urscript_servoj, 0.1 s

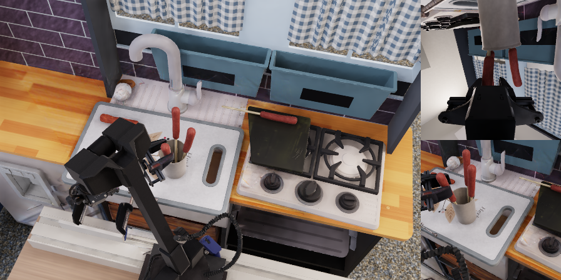R joints 64 18 49 -73 99 -13, 210 84 134, 70 -71 2, 70 70 14, 29. Camera -223 -94 878, 54 11 -84, 22 -98 1
servoj([1.1155, 0.3184, 0.8601, -1.2700, 1.7322, -0.2221])
rq_move(122)

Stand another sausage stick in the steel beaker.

servoj([1.1194, 0.3252, 0.8629, -1.2599, 1.7170, -0.2251])
rq_move(118)
